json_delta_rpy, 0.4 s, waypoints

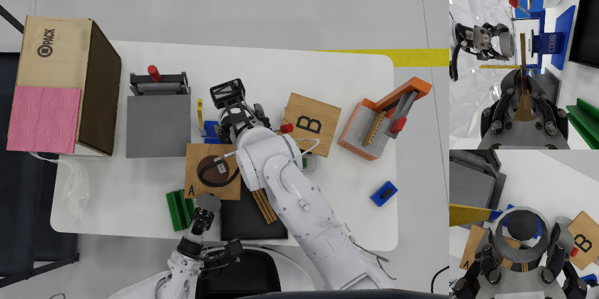R 502 5 201, 54 19 -82, 32 -95 -1, 102. L 322 74 135, 92 -40 0, 0 0 -100, 7. Camera 300 40 983, 17 0 -99, -3 -100 0

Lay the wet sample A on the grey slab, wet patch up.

{"right": {"position": {"x": 0.4, "y": 0.1, "z": 0.2}, "rotation": {"roll": 0.0, "pitch": -0.4, "yaw": -0.3}, "grip": 0.53}, "left": {"position": {"x": 7.1, "y": 54.0, "z": 5.2}, "rotation": {"roll": 0.2, "pitch": -0.1, "yaw": -1.2}, "grip": 0.02}}
